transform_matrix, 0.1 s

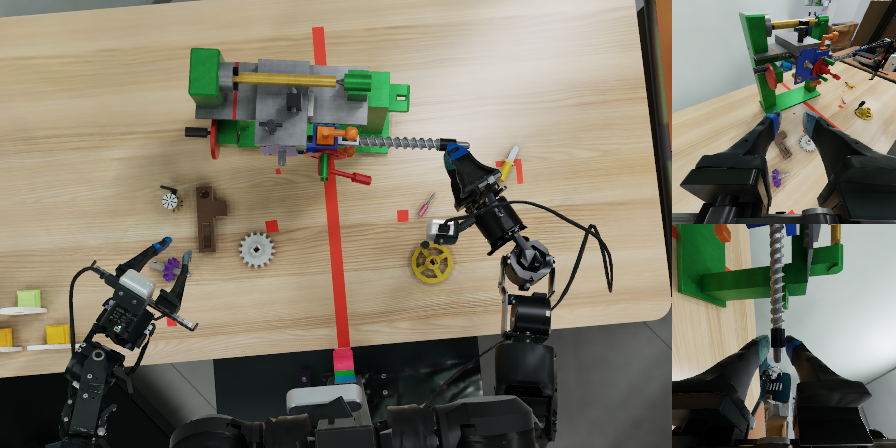R 373 -184 183, 89 44 -14, 16 -2 99, 18. L 264 217 225, 78 -57 -26, -59 -81 0, 28. Camera 175 0 1470, 8 -1 -100, -9 -100 0
right matrix: -0.435 0.164 0.885 0.373 0.896 -0.021 0.444 -0.184 0.091 0.986 -0.138 0.183; gripper: 0.018
left matrix: 0.206 -0.592 0.779 0.264 -0.155 -0.806 -0.571 0.217 0.966 -0.004 -0.258 0.225; gripper: 0.028

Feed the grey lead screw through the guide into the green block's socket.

right matrix: -0.430 0.208 0.879 0.373 0.895 -0.028 0.445 -0.176 0.117 0.978 -0.174 0.186; gripper: 0.000
left matrix: 0.206 -0.593 0.779 0.265 -0.157 -0.805 -0.571 0.217 0.966 -0.005 -0.259 0.225
